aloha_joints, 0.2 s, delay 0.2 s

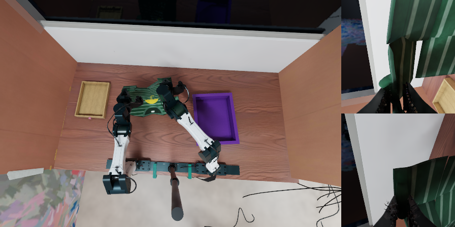R joints 42 116 117 -29 29 102, 482 68 336, 90 15 -40, -39 -11 -91, 11. L joints 3 71 53 4 -4 88, 417 292 315, 96 14 -23, -23 -4 -97, 12. Camera 73 19 1164, 26 1 -97, 4 -100 0
[0.051, 1.239, 0.922, 0.073, -0.064, 1.528, 0.12, 0.741, 2.025, 2.048, -0.511, 0.512, 1.782, 0.12]

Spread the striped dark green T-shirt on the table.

[0.089, 1.070, 0.781, -0.100, -0.082, 1.504, 0.00, 0.819, 1.891, 1.838, -0.612, 0.492, 1.916, 0.00]
